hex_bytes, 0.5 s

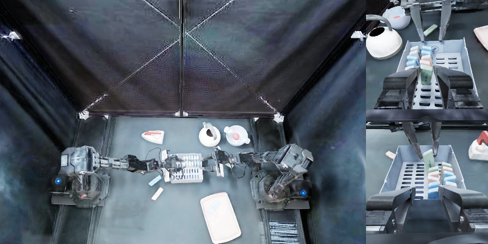R 108 1161 320, -93 37 -4, -4 1 100, 33. L 14 1154 317, 87 46 18, 13 14 -98, 19. Camera 1252, 1 90 44, 100 -1 0

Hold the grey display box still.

8068007FB8008008007477CC806828800800800FFF
